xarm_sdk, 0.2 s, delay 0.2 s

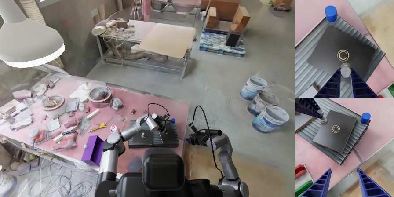R 398 -294 250, 52 39 -76, 60 -80 0, 49. L 495 -130 198, 29 -50 -82, -76 -63 12, 19. Camera -73 43 1234, 66 -3 -75, -2 -100 2
right.set_servo_cartesian([397.8, -293.6, 249.9, -179.7, -40.3, 36.7])
right.set_gripper_position(405)
left.set_servo_cartesian([495.0, -130.4, 197.8, 171.9, -34.5, -45.8])
left.set_gripper_position(160)

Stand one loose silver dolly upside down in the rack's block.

right.set_servo_cartesian([397.9, -293.7, 250.0, -179.7, -40.4, 36.7])
right.set_gripper_position(393)
left.set_servo_cartesian([481.7, -116.4, 212.9, 150.3, -36.7, -29.8])
left.set_gripper_position(36)
